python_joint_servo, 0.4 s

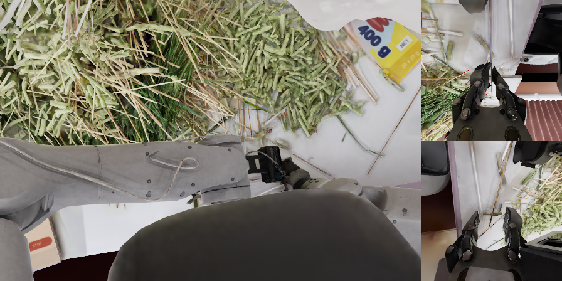R joints -55 -29 8 -126 -89 -19 51, 251 -141 35, 35 25 -90, 89 23 40, 54. L joints 12 -83 21 -93 23 3 -67, 257 -18 37, 0 0 -100, -100 0 0, 1. Camera 185 10 1033, 16 -2 -99, -15 -99 0
right.servo_j([-0.957, -0.501, 0.145, -2.204, -1.554, -0.337, 0.898])
right.gripper.move(0.054)
left.servo_j([0.215, -1.440, 0.368, -1.615, 0.399, 0.052, -1.169])
left.gripper.move(0.001)

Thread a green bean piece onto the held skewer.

right.servo_j([-0.945, -0.496, 0.154, -2.224, -1.534, -0.353, 0.912])
right.gripper.move(0.056)
left.servo_j([0.207, -1.397, 0.376, -1.661, 0.409, 0.051, -1.164])
left.gripper.move(0.000)
